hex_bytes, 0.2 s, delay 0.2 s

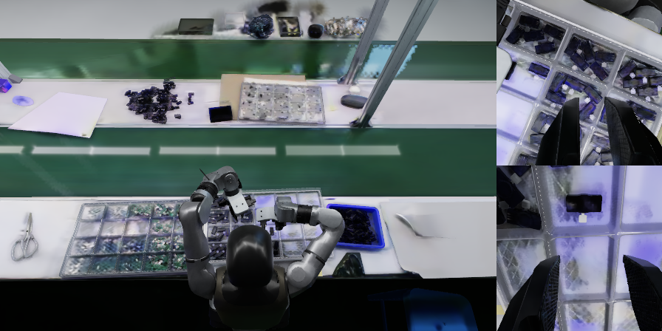R 128 988 371, -1 100 0, 0 0 100, 39. L -23 888 357, 20 86 -46, -91 -1 -41, 15. Camera 1086, 1 84 54, 100 -1 0

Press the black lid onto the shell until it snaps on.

8027FB7FF7F6800802893800800800800800800D3A
